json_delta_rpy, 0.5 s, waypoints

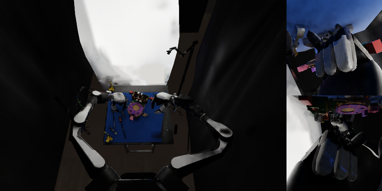R 396 -99 168, -53 82 -19, -85 -53 6, 22, tips 47 98 66, 49 50 71, 27 75 4, 40 74 -11, 54 71 -26. L 469 143 19, -70 -31 -64, 40 -91 1, 30, tips 30 -103 72, 29 -48 75, 13 -73 13, 26 -76 -3, 41 -77 -15. Camera -139 -24 1206, 53 0 -85, 0 -100 0

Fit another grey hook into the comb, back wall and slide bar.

{"right": {"grip": 0.28, "thumb": {"thumb_x": 0.0, "thumb_y": -0.8, "thumb_z": -0.2}, "index": {"index_x": -0.1, "index_y": 0.8, "index_z": -0.3}}, "left": {"position": {"x": -1.6, "y": 0.1, "z": -6.3}, "rotation": {"roll": -0.1, "pitch": 0.0, "yaw": 0.3}, "grip": 0.27, "thumb": {"thumb_x": -0.2, "thumb_y": -0.8, "thumb_z": 0.2}, "index": {"index_x": 0.0, "index_y": -0.5, "index_z": -0.2}, "middle": {"middle_x": -0.1, "middle_y": 0.0, "middle_z": -0.1}}}
